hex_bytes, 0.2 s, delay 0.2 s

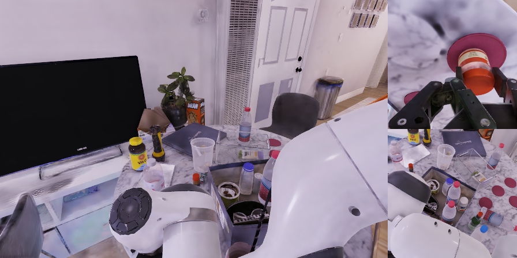R -97 551 333, 1 92 39, -100 1 2, 42. Camera 600, -1 46 89, 100 2 0

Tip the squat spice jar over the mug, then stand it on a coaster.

7FB8077FE800800800FA5
